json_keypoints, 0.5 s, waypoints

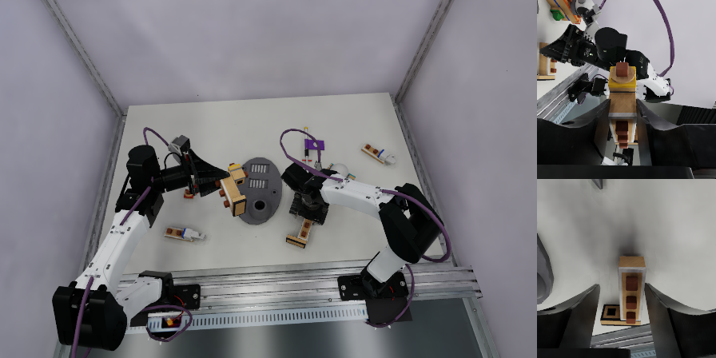R 218 -130 40, 26 -7 -96, -41 -91 -4, 59. L 234 102 290, 33 -93 -13, 6 -12 99, 31. Camera -179 4 974, 50 -2 -86, -6 -100 -1
{"right": {"points": [187.3, -120.8, 155.3, 234.3, -93.4, 41.2, 201.9, -165.7, 38.0]}, "left": {"points": [194.4, 213.6, 305.8, 235.8, 98.5, 315.0, 232.7, 104.7, 264.3]}}

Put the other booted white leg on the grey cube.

{"right": {"points": [187.7, -127.3, 134.5, 232.3, -102.3, 18.9, 199.8, -174.7, 17.9]}, "left": {"points": [194.4, 213.6, 305.8, 234.9, 100.4, 299.6, 233.6, 102.8, 279.7]}}
